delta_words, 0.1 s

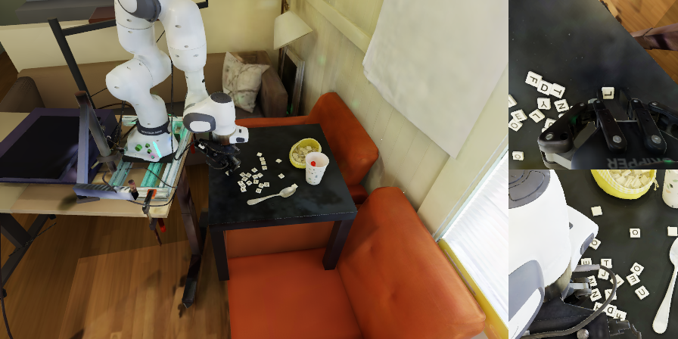R -111 872 877, 0 100 1, -74 -1 68, 31. Camera 888, 0 70 71, 100 0 0

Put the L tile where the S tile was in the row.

R right 4 down 2 near 2 tipaway 0 open 1
